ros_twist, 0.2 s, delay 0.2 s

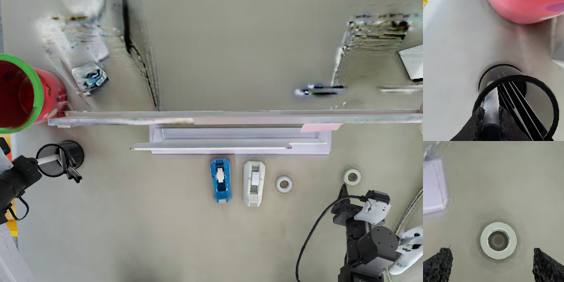R 337 -324 80, 67 -18 -71, -26 -97 1, 64. L 423 497 140, 26 10 -96, 54 -84 6, 14. Camera 563 6 946, -11 5 -99, -1 -100 -5

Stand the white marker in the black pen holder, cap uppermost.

right_twist: {linear: {x: 0.003, y: -0.003, z: 0.004}, angular: {x: -0.01, y: -0.01, z: -0.02}}
right_gripper: {position: 0.065}
left_twist: {linear: {x: 0.000, y: 0.001, z: 0.001}, angular: {x: 0.00, y: 0.01, z: -0.02}}
left_gripper: {position: 0.000}
